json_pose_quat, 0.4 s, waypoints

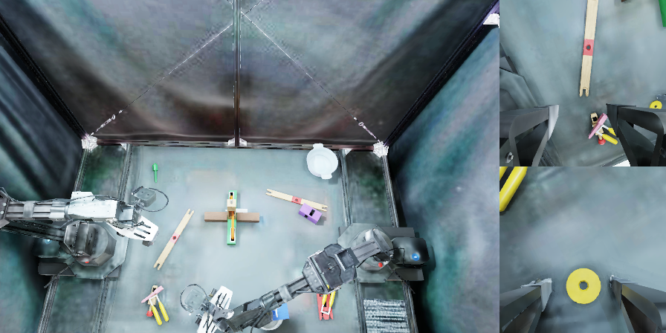R -179 87 12, 23 44 -87, 88 -47 0, 55. L -2 272 192, -1 -14 -99, -36 -92 13, 50. Camera -253 -18 1228, 43 -3 -90, 1 -100 3
{"right": {"position": [-0.179, 0.087, 0.012], "rotation": [0.134, -0.827, -0.499, -0.219], "gripper": 0.055}, "left": {"position": [-0.002, 0.272, 0.192], "rotation": [0.070, 0.981, -0.181, 0.008], "gripper": 0.050}}

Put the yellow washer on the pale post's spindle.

{"right": {"rotation": [0.133, -0.828, -0.499, -0.219], "gripper": 0.016}, "left": {"position": [-0.002, 0.272, 0.191]}}
